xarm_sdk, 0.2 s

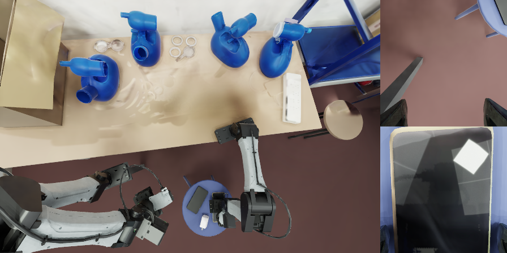R -394 -146 -274, -30 12 -95, 36 93 0, 96. L -145 146 17, 2 -17 -99, -99 -15 0, 66. Camera -12 -6 728, 14 -15 -98, -35 -93 9
right.set_servo_cartesian([-393.7, -145.9, -274.1, 179.9, -19.1, 159.0])
right.set_gripper_position(833)
left.set_servo_cartesian([-145.2, 145.8, 17.3, 179.9, -9.7, -81.6])
left.set_gripper_position(571)

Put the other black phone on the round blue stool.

right.set_servo_cartesian([-397.8, -143.5, -267.0, 179.9, -19.2, 159.0])
right.set_gripper_position(849)
left.set_servo_cartesian([-145.1, 145.5, 17.3, 180.0, -9.8, -81.5])
left.set_gripper_position(569)
